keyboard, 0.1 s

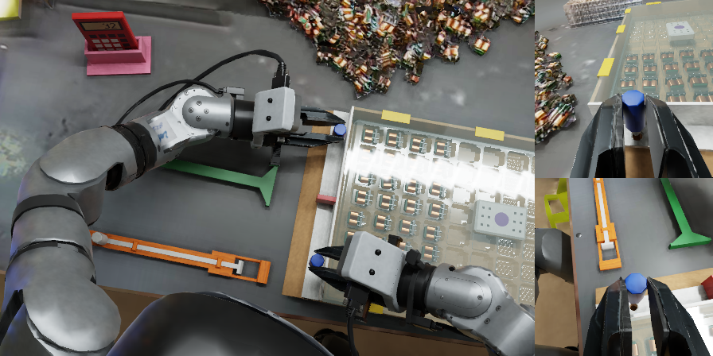R 61 642 53, -79 55 26, 34 4 94, 14. L 85 667 219, 98 17 -5, -7 13 -99, 15. Camera 724, 0 97 23, 100 0 0

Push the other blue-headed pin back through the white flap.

R> f2 x14 L> x15
